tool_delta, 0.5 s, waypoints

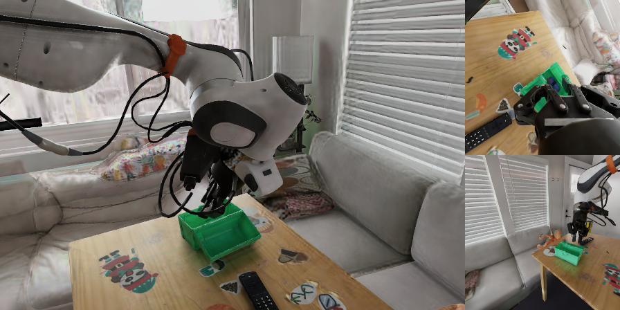R -69 361 626, -46 81 37, 10 -37 92, 36. Camera 467, -1 36 93, 100 3 0

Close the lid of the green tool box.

R499455507449531552499
